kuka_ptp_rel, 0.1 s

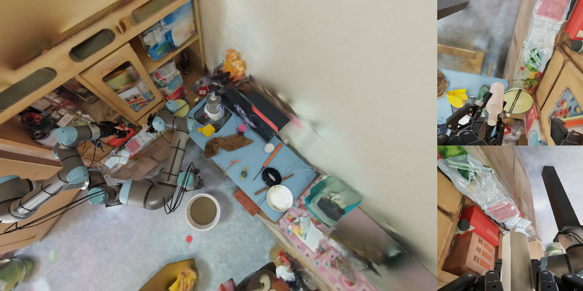R joints 67 -107 107 -64 -48 -126, 369 -123 363, -5 74 -67, -100 -6 0, 37. L joints 23 -112 100 -108 -78 -19, 341 -29 488, 38 -39 -84, 71 70 0, 79. Camera -124 -517 1425, 26 -5 -96, -19 -98 0

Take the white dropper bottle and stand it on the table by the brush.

R: PTP_REL {A1 -4.71, A2 0.01, A3 0.67, A4 0.49, A5 -0.92, A6 -1.91}
R: GRIP(0.0)
L: PTP_REL {A1 0.03, A2 0.04, A3 0.01, A4 -0.07, A5 -0.03, A6 0.03}
L: GRIP(87.6)
